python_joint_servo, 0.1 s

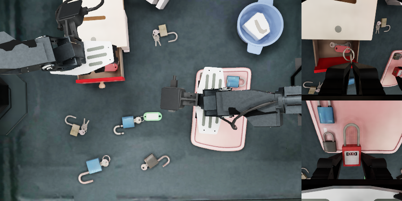R joints 1 5 26 -1 57 9, -19 -117 56, 1 4 -100, -100 9 -1, 37. L joints 15 -12 32 -5 52 -80, 69 133 122, 0 -32 -95, 12 -94 31, 1. Camera -2 16 869, -2 0 -100, -1 -100 0
right.servo_j([0.018, 0.092, 0.449, -0.011, 0.999, 0.157])
right.gripper.move(0.037)
left.servo_j([0.255, -0.212, 0.564, -0.089, 0.914, -1.401])
left.gripper.move(0.001)

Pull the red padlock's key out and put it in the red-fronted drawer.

right.servo_j([0.009, 0.137, 0.480, 0.003, 0.957, 0.142])
right.gripper.move(0.000)
left.servo_j([0.263, -0.159, 0.671, -0.072, 0.787, -1.325])
left.gripper.move(0.000)
